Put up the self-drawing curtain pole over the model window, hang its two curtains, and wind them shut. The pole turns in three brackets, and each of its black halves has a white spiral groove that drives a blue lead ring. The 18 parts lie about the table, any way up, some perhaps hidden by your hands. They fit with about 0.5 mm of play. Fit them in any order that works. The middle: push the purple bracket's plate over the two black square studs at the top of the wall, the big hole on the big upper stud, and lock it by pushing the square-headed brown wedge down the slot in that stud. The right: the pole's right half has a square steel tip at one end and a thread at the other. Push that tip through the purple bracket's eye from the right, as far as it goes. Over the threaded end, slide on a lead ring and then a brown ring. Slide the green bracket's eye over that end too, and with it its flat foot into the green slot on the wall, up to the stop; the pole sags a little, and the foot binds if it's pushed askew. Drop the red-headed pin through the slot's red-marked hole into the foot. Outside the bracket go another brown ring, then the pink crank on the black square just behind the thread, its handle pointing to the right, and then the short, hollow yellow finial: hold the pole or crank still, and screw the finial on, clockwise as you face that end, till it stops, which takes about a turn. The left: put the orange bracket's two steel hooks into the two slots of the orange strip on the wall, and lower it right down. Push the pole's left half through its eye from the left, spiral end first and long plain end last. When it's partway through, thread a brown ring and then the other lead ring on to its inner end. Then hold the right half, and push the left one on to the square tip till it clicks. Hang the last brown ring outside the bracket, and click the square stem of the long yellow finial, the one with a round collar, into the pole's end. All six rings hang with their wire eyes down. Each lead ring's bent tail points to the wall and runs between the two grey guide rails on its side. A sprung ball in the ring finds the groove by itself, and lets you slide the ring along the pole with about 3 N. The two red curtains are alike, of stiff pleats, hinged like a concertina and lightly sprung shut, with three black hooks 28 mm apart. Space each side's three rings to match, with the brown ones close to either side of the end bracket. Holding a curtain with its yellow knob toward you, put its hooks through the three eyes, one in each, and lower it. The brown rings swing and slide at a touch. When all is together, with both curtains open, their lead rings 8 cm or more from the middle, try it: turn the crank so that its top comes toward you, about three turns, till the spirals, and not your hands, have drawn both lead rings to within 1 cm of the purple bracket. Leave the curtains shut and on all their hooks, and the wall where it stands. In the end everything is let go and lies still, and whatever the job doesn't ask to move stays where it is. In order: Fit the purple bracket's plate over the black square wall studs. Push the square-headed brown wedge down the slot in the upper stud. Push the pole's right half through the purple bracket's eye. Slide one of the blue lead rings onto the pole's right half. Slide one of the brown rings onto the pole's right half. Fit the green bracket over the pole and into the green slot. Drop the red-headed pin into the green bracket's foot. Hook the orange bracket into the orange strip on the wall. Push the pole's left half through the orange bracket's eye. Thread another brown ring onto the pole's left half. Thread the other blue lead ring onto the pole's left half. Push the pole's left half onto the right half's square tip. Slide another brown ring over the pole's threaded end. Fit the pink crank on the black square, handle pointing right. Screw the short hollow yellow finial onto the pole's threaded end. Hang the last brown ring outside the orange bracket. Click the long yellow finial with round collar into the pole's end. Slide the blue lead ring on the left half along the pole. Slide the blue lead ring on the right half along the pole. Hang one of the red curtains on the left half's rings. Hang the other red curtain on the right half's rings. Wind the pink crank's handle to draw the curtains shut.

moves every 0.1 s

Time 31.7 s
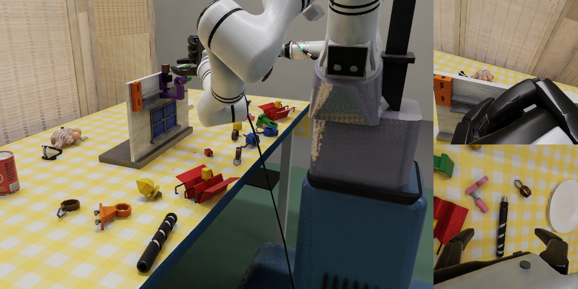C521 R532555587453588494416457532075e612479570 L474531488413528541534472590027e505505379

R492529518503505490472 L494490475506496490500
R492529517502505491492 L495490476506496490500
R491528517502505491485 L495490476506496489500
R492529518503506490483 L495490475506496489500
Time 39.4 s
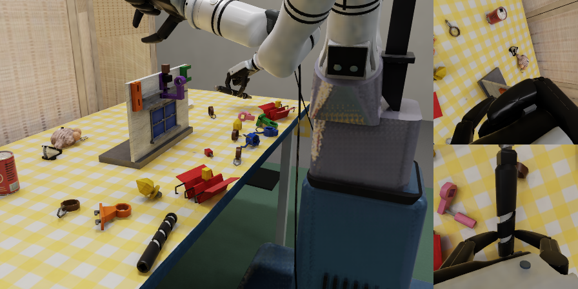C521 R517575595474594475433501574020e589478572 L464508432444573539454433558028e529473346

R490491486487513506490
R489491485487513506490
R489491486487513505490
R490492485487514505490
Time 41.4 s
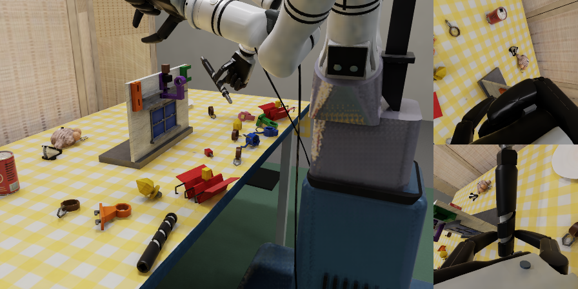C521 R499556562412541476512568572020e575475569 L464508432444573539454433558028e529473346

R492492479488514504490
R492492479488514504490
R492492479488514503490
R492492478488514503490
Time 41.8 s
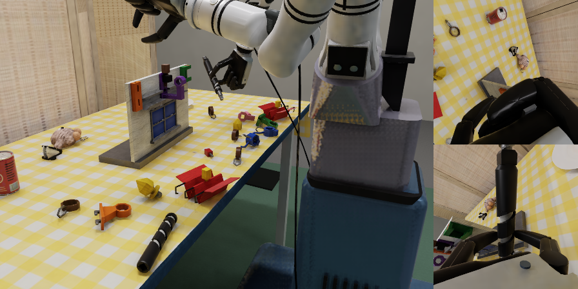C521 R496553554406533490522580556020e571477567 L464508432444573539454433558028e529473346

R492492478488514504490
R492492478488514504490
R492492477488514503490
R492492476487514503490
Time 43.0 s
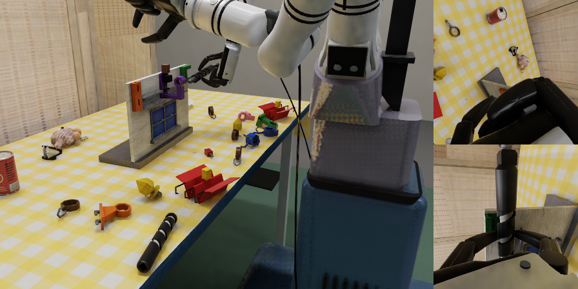C521 R488545528409527532527596497020e558485559 L464508432444573539454433558028e529473346

R497499490497502500490
R497500490498502500490
R497500489498501500490
R497500492498502501490
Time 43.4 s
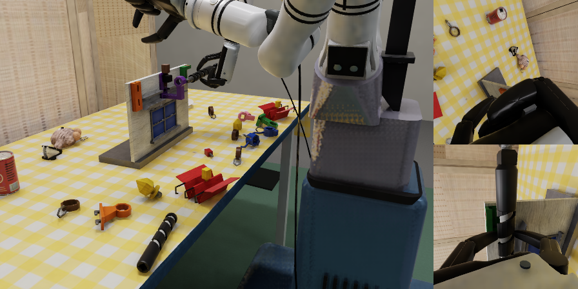C521 R488544525410527534527596493020e556485557 L464508432444573539454433558028e529473346

R497499492
R497499490498501500490
R497499490498501500490
R498500494
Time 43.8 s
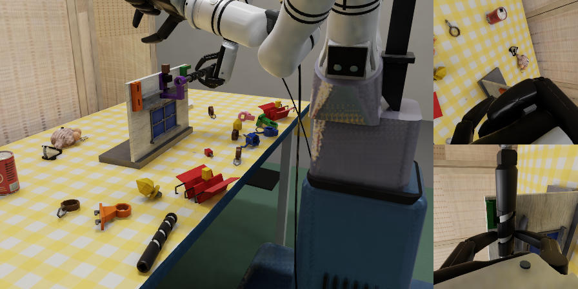C521 R487544522410528535526596491020e555485555 L464508432444573539454433558028e529473346

R499501497
hold
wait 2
R498500497
R496499496
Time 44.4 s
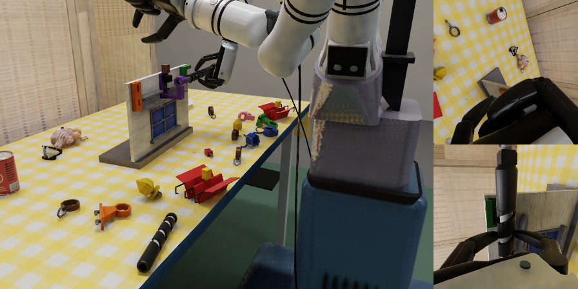C521 R486544522411528535526596491020e554485555 L464508432444573539454433558028e529473346

R496499495
R497499494
R498500494
R498500494
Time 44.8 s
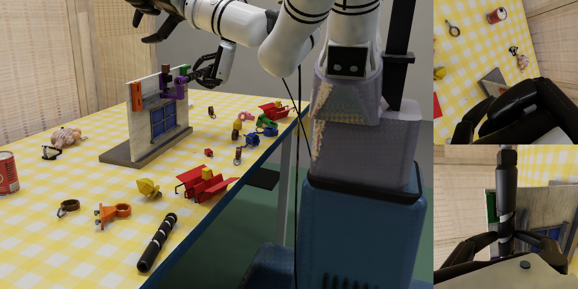C521 R485544520410528535526596491020e553485554 L464508432444573539454433558028e529473346

R499500496
hold
hold
hold
R499501496
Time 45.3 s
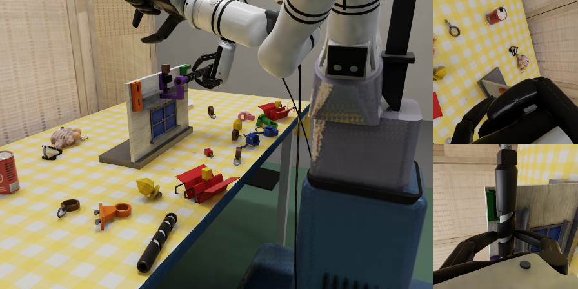C521 R485544519411528535526596491020e552485553 L464508432444573539454433558028e529473346

R497500493
R496500491
R496500491
R497500492
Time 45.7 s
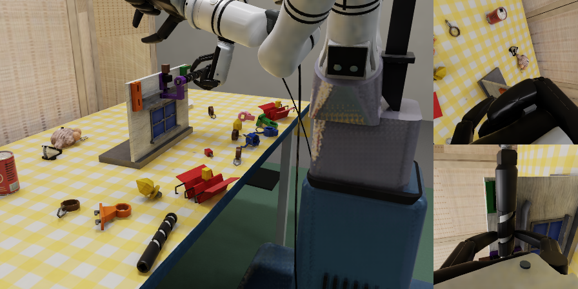C521 R483544516411528535526596491020e550485550 L464508432444573539454433558028e529473346

R498500493
R498500495
R498500495
R498500495
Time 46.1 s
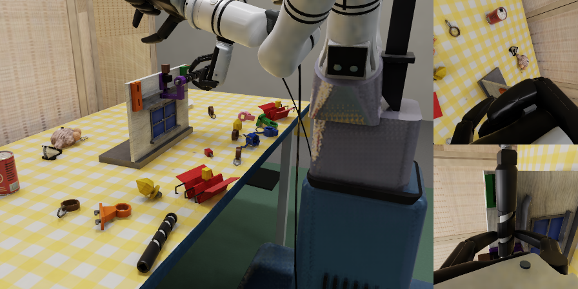C521 R483544514411528535526596491020e548485549 L464508432444573539454433558028e529473346

R498500495
R498500495
R499500497
R499500498
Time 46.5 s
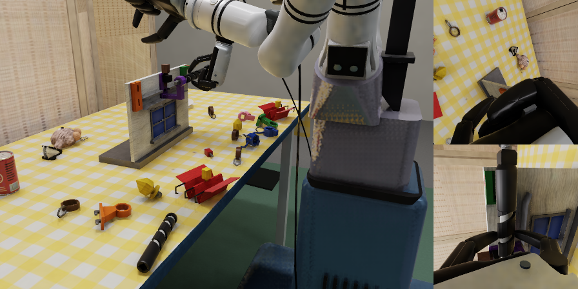C521 R482544513411528535526596491020e547485548 L464508432444573539454433558028e529473346

R499500498
R499500498
R499500498
R499500498
R499500498
R499500498
R500500498
R500500498
R500500498
R500500498
R500500498
R500500499500500500514
R500500499500500500507
R501500499500500500518
R502499499500500500516
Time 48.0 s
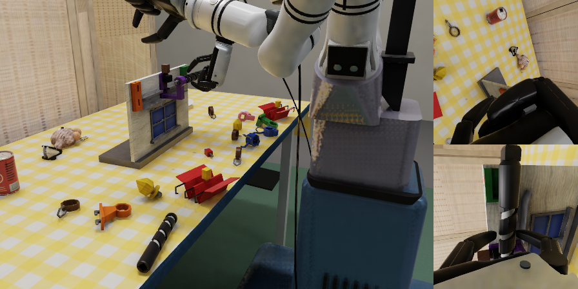C521 R482544512410527535526596491027e547485548 L464508432444573539454433558028e529473346

R502499501500500500509
R502500503
R507498502
R512497501
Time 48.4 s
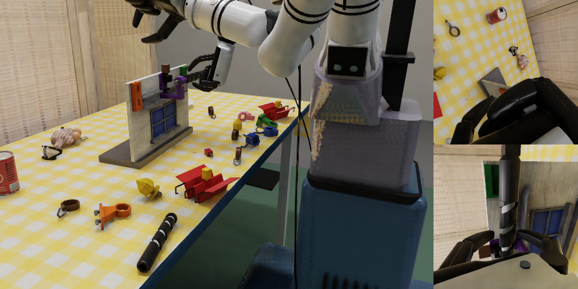C521 R484543510410527534525596490030e547485548 L464508432444573539454433558028e529473346

R514496501
R512496503
R510497503
R509497504
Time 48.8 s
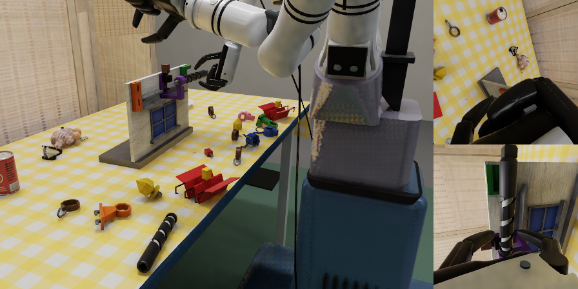C521 R488542508410528534526596490030e548485548 L464508432444573539454433558029e529473346

R508497504
R507497504
R507498504
R507498504
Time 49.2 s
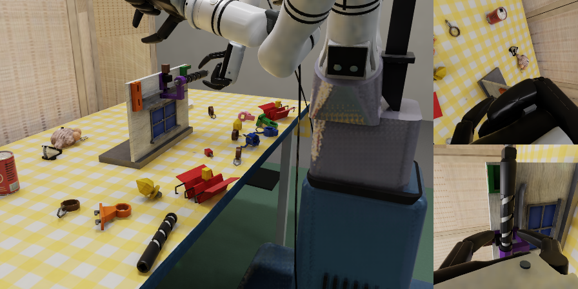C521 R491541507410528534526596490030e548485548 L464508432444573539454433558029e529473346

R504498505
R501499506
R500499507
R501499507
R501499507
R501500506
R500500506
R501500506
R501500506
R501500506
R501500506
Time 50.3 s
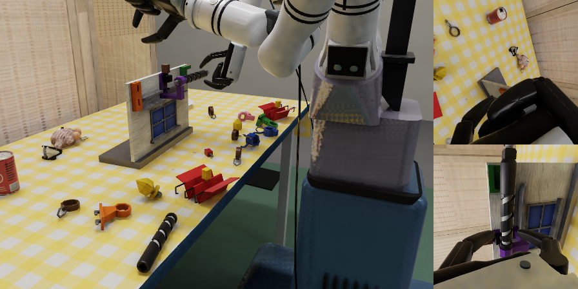C521 R492541507410528534526596490031e548485548 L464508432444573539454433558029e529473346

R501500506
R500499505
R499499504
R500500502
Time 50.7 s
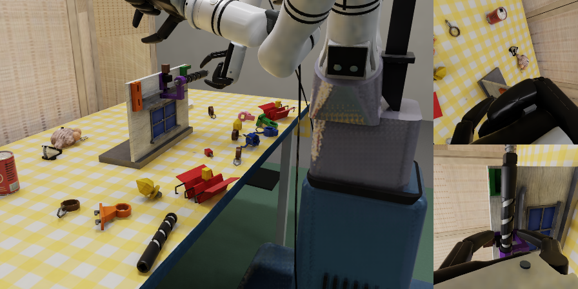C521 R492541508410528535526596491031e549486549 L464508432444573539454433558029e529473346

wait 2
R507509506494502497505
R514517511487504494505
R518520512483505494506
R518520512483505495506
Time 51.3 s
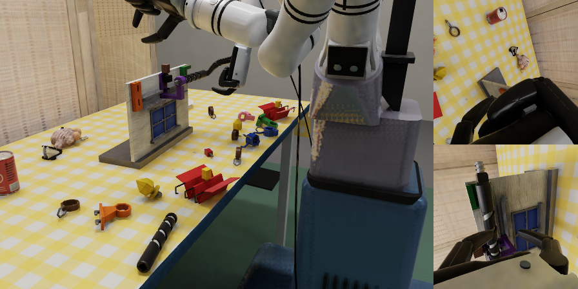C521 R498548512414540532532591473034e559492556 L464508432444573539454433558029e529473346

R520520512483505495506
R520520511483506495505
R521520511482506495505
R522520510482506495505
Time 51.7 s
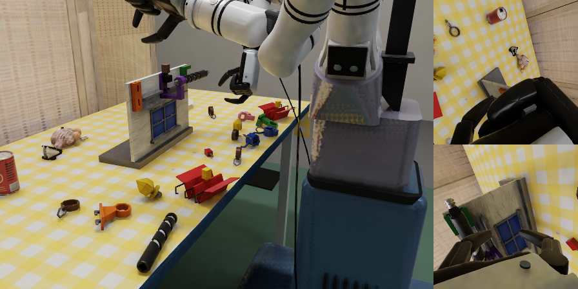C521 R507556517419553526535579450037e577500562 L464508432444573539454433558029e529473346

R523520511483507495507
R524519510483507496506
R526519511482508497506
R527520511482508497505
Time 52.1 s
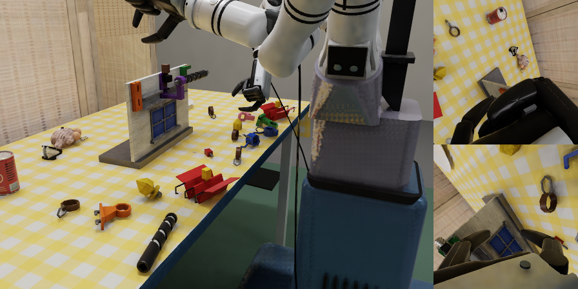C521 R517565522424562519534563430042e594507561 L464508432444573539454433558029e529473346

R528520510483508497505
R529519509483508498505
R519511505489506498500
R520511504490506498500
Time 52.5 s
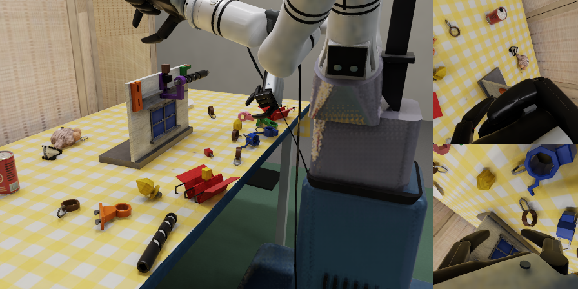C521 R527571525426566513528547416044e606511557 L464508432444573539454433558029e529473346

R525513505487507500500
R522513505490506498500
R519510503490506499500
R521510503489506500500
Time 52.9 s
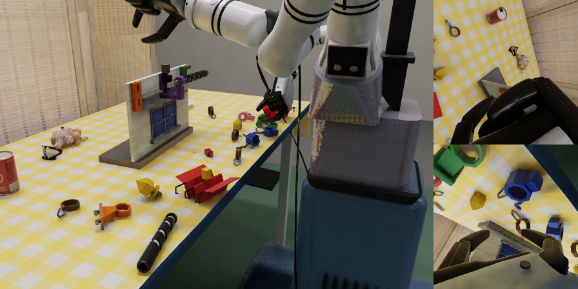C521 R536576527427568509521534408044e612514553 L464508432444573539454433558029e529473346

R524512503490506499500
R512505501494504500500
R510504500495504500500
R510503500495504501500
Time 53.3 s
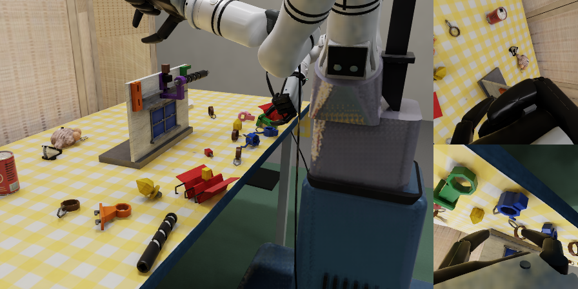C521 R542579528428569507515526405044e616515550 L464508432444573539454433558029e529473346

R512505501495503499500
R509503501496503500500
R507503500497503500500
R506502499497502500500
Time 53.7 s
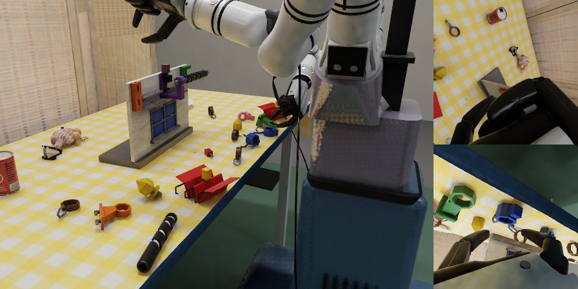C521 R546581528429570507512521403044e618516549 L464508432444573539454433558029e529473346

R506502500497502500500
R506502500497502500500
R505502500497502500500
R502501500
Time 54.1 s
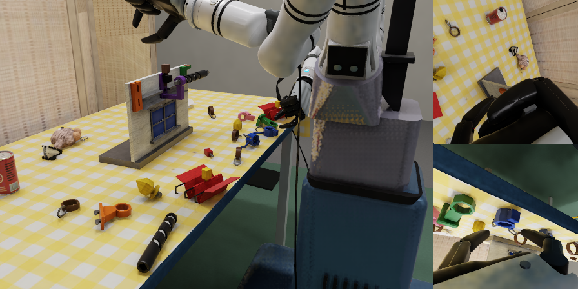C521 R549582528429570506509518402044e618516548 L464508432444573539454433558029e529473346

hold
hold
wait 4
R494505500
R488511501
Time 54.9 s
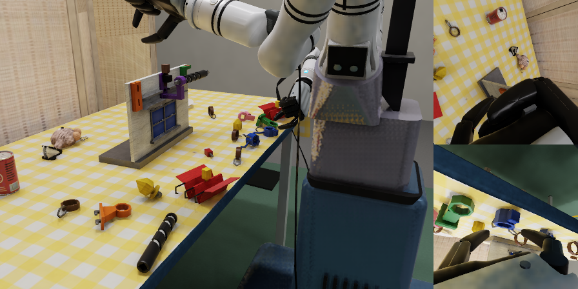C521 R547583528429570505509517402044e616517548 L464508432444573539454433558029e529473346

R487514501
R488514502
R490511502
R492508502
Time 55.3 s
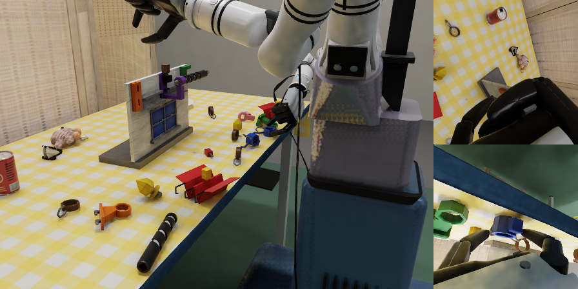C521 R542587529429570505509517402044e610518549 L464508432444573539454433558029e529473346

R496505501501501500490
R498503501501501500490
R500502501500500500460
R500502501500500500462
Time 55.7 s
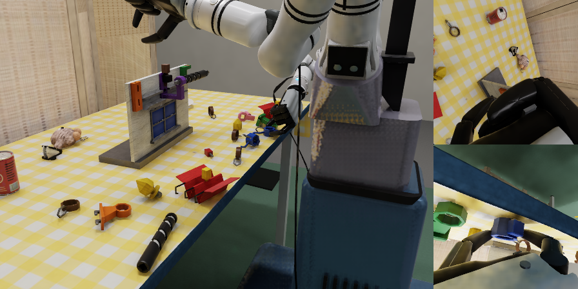C521 R542588529428569506509517402034e609519549 L464508432444573539454433558029e529473346

R500501500500500499470
R500501500501500499470
R500502501501500500470
R501498501
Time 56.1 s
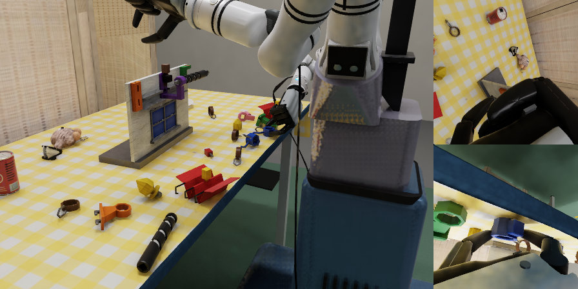C521 R541588529428569506509517402034e609519549 L464508432444573539454433558029e529473346

R501495500
R501487501
R501480503
R500477503
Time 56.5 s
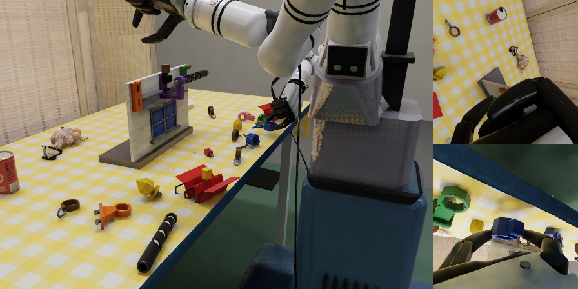C521 R541582529429570506509517402034e612518549 L464508432444573539454433558029e529473346

R500476502
R501486501
R501496501
hold
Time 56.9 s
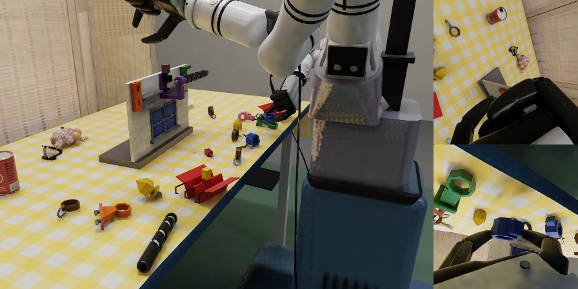C521 R541577529428569506509517402034e615516550 L464508432444573539454433558029e529473346

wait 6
R494498505506496503490
R489496509513492507490
R485494511515491509490
R485494511515491509490
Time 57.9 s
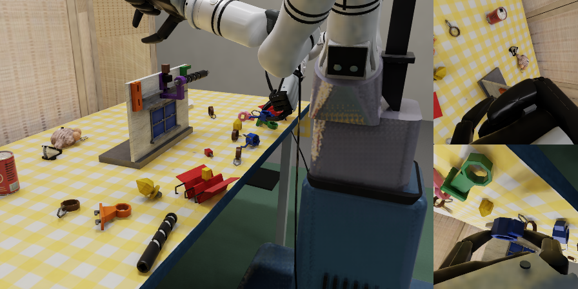C521 R538576532422561509517535408034e614515552 L464508432444573539454433558029e529473346

R484493511516491509490
R485494511516491509490
R485494510515491509490
R486494510515492509490
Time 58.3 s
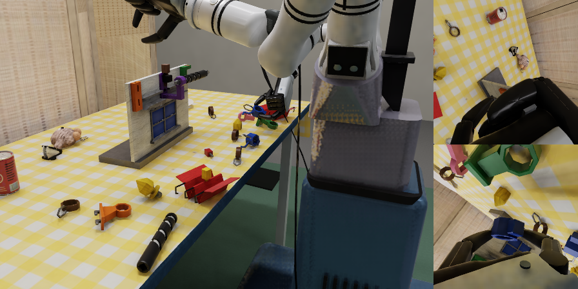C521 R532574536413549511522557421034e613513554 L464508432444573539454433558029e529473346

R485493510515491509490
R486494511515491509490
R486494510515491509490
R486494510515491509490
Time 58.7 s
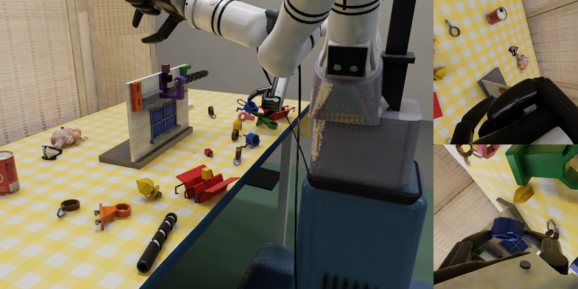C521 R527572540407535508523575438034e613511555 L464508432444573539454433558029e529473346

R486493509515491509490
R487494509515491509490
R488495508515491509490
R488495508515491509490
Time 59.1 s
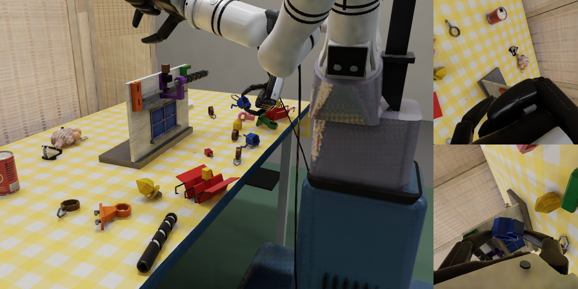C521 R522569544402522501519589459034e613510556 L464508432444573539454433558029e529473346

R488495508515491509490
R489495508515492509490
R490495507515492509490
R490496507515491509490
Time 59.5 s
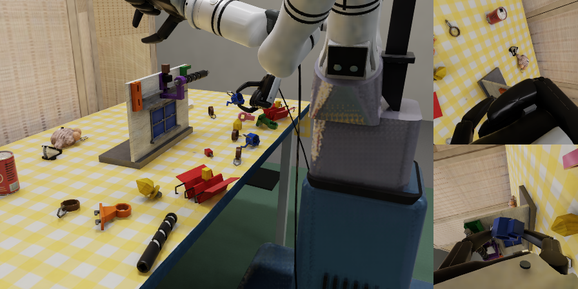C521 R518567547401510492511598483034e614510556 L464508432444573539454433558029e529473346

R490496506515491509490
R490495506514492509490
R490495505514491509490
R490496505515491508490
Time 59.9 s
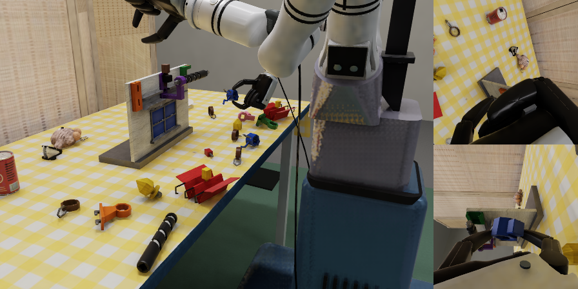C521 R514566550402501479499600506034e616511555 L464508432444573539454433558029e529473346

R490496504515492508490
R490495504514491509490
R491495504514491509490
R491495504515492509490
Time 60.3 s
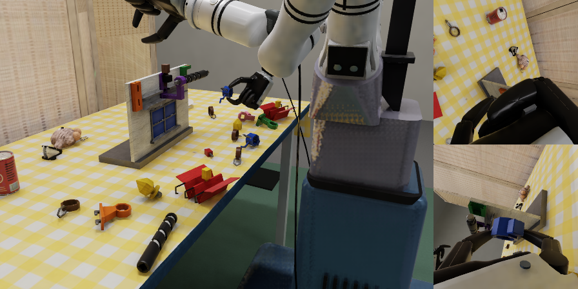C521 R510564553406495466485595527034e617511553 L464508432444573539454433558029e529473346

R491495503515492509490
R491495503514492508490
R492495502515492508490
R492495501515491508490
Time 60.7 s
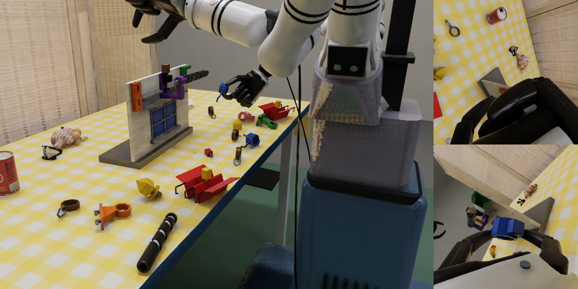C521 R507562554412494453470584545034e619513551 L464508432444573539454433558029e529473346

R492495501515492508490
R492494502515492508490
R492494500515492508490
R492494501515492508490
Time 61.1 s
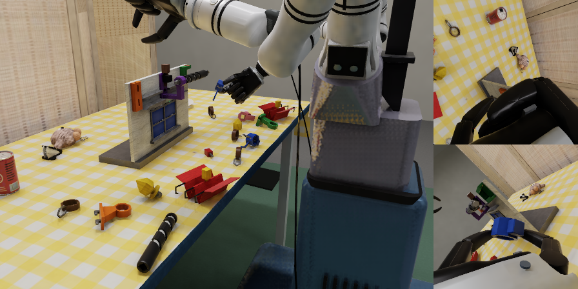C521 R504559555419497441455568558034e621514549 L464508432444573539454433558029e529473346

R494495501515492508490
R494495501516493508490
R494495500516493507490
R494494498516492507490
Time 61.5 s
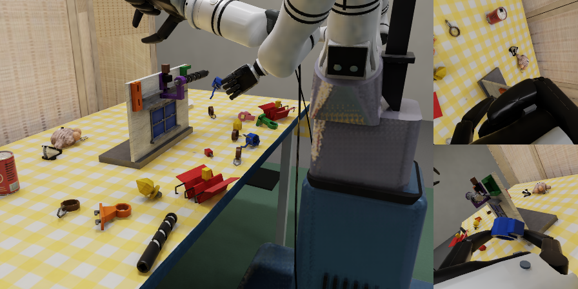C521 R502557555427504432442548566034e622514548 L464508432444573539454433558029e529473346

R494494498516492507490
R495495498516493507490
R495494498516493507490
R495494497516493507490
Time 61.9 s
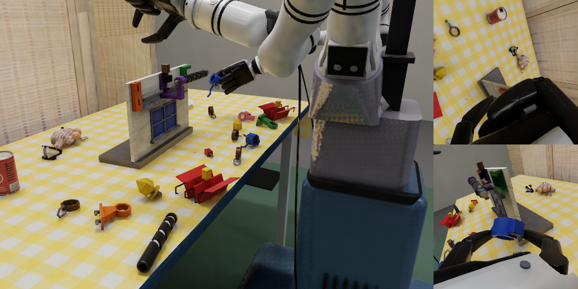C521 R500555554434515427431525568034e622515547 L464508432444573539454433558029e529473346

R495494497516493507490
R496495496515493507490
R496494496516492507490
R496494496516492507490
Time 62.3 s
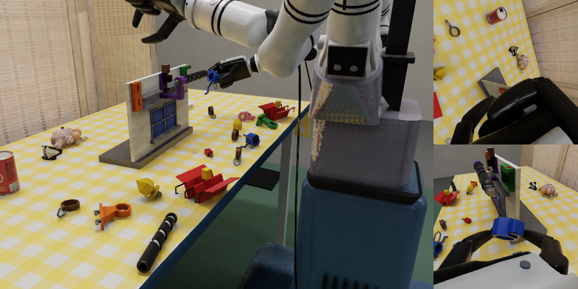C521 R498552553440527425422502563034e622516546 L464508432444573539454433558029e529473346

R496493495517493507490
R496494494517493506490
R497493495516493507490
R497493496516493507490
